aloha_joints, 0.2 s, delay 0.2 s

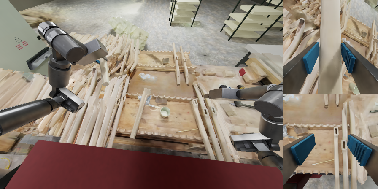R joints 143 -71 62 116 33 -124 -139, 400 -378 287, 50 1 -87, 0 -100 -1, 60. L joints -140 -89 127 -114 -5 120 -67, 521 294 410, 67 3 -74, 36 -89 29, 41. Torso joints 396. Base. Head 6 54. Camera 59 7 736, 58 6 -81, 10 -100 0
[-2.447, -1.552, 2.224, -1.984, -0.085, 2.100, -1.171, 0.55, 2.488, -1.246, 1.081, 2.022, 0.567, -2.162, -2.424, 0.81, 0.396, 0.000, 0.000, 0.000, 0.099, 0.949]

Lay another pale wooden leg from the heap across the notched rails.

[-2.417, -1.545, 2.240, -1.992, -0.064, 2.065, -1.167, 0.00, 2.488, -1.246, 1.081, 2.022, 0.567, -2.162, -2.424, 0.81, 0.396, 0.000, 0.000, 0.000, 0.099, 0.947]
